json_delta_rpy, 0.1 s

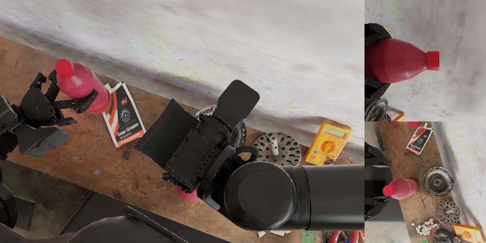R 227 32 315, 1 1 -100, -14 -99 -1, 55. L 285 332 217, 91 -41 0, -41 -91 1, 68. Camera 166 21 982, 18 10 -98, 48 -88 0

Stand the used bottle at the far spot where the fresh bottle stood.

{"right": {"position": {"x": -5.0, "y": -4.3, "z": -4.3}, "rotation": {"roll": -0.2, "pitch": -0.2, "yaw": -3.8}, "grip": 0.54}, "left": {"position": {"x": -2.7, "y": 28.7, "z": -3.2}, "rotation": {"roll": 0.1, "pitch": -0.1, "yaw": 4.3}, "grip": 0.26}}
